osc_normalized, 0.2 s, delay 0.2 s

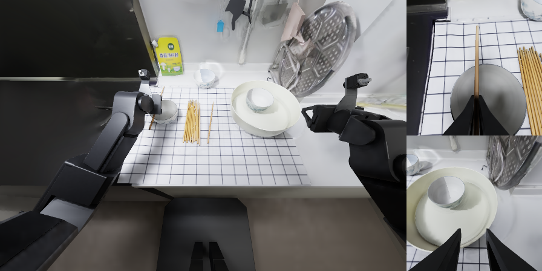R 488 -312 175, 83 2 -56, 3 -100 0, 33. L 587 212 94, 67 -5 -74, -7 -100 1, 6. Base. Camera 219 23 483, 50 0 -86, 0 -100 0

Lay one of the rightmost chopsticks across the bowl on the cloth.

[0.000, 0.000, 0.000, 0.000, 0.000, 0.000, 0.31, 0.000, 0.000, 0.000, 0.000, 0.000, 0.000, 1.00, 0.000, 0.000, 0.000]
